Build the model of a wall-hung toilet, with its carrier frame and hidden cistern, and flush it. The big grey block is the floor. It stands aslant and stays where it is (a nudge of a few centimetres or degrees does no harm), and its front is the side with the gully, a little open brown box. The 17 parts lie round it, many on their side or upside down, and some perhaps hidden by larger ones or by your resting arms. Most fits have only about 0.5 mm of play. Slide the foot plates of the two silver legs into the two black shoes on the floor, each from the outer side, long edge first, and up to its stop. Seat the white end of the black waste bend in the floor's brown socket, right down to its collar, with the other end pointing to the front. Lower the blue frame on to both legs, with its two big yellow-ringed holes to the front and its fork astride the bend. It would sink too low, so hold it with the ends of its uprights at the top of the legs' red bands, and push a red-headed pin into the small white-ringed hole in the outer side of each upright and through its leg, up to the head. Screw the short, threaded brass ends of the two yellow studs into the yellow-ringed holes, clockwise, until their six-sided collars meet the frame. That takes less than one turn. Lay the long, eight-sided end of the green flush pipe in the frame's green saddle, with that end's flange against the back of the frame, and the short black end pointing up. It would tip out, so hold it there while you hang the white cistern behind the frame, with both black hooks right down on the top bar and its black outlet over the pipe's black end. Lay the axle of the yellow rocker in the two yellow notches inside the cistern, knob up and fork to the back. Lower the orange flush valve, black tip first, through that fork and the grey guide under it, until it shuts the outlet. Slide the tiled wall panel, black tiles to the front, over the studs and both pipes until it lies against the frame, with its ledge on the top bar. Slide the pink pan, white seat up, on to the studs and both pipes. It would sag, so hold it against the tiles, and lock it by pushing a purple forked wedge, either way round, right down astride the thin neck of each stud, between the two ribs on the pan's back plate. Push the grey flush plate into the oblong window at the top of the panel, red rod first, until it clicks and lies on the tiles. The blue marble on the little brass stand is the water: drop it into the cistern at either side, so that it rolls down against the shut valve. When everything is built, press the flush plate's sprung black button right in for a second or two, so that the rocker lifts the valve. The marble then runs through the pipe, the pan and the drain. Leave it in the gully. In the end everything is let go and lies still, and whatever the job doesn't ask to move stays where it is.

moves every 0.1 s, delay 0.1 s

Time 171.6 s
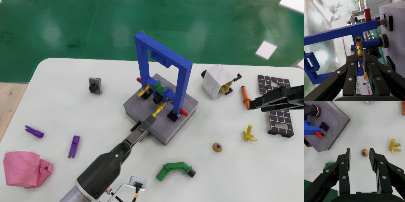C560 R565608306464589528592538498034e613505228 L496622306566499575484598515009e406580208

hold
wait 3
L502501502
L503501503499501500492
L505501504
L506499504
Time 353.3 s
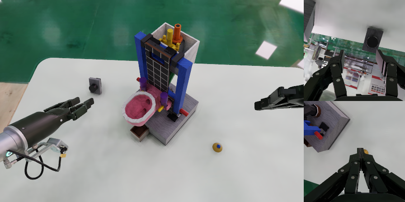C560 R565608306464589528593538498000e614514229 L437639333536557574407526526056e381550215

L501500532505499510500
L505491525504499505500
L506496518502500503500
L504502515501500504500
L504504513501500504500
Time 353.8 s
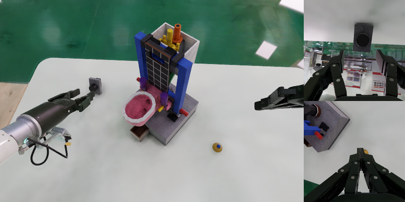C560 R565608306464589528593538498000e614514229 L435642342526559577404510526056e385546229

L506501511501500503500
L505502509501500503500
L505502508500500502500
L505502507500500502500
L504501507501500502500
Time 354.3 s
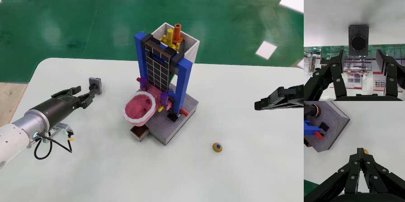C560 R565608306464589528593538498000e614514229 L435644347522560577403502526056e389546235

L504501507501500502500
L504502503
L505500501
L504499500
L504499500
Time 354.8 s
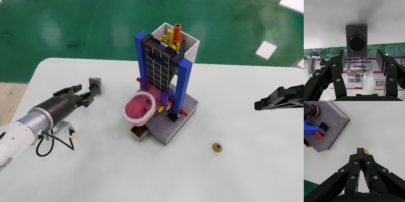C560 R565608306464589528593538498000e614514229 L435645349520560578403499526056e391546238

L504499500
L503500499
L502500499
hold
hold
hold
